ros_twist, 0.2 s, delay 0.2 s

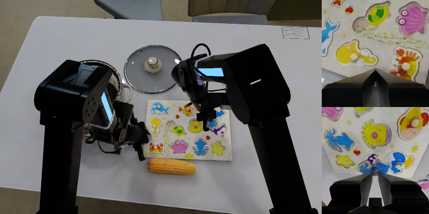R 356 -124 66, -12 -37 -92, 99 -6 -11, 11. L 315 85 20, 23 -46 -86, -96 -25 -12, 0. Camera -1 0 850, 46 5 -89, -1 -100 -6

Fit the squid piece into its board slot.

right_twist: {linear: {x: -0.082, y: 0.067, z: -0.069}, angular: {x: -0.27, y: -0.09, z: -0.44}}
right_gripper: {position: 0.000}
left_twist: {linear: {x: 0.004, y: 0.005, z: -0.004}, angular: {x: 0.02, y: 0.00, z: 0.00}}
left_gripper: {position: 0.000}
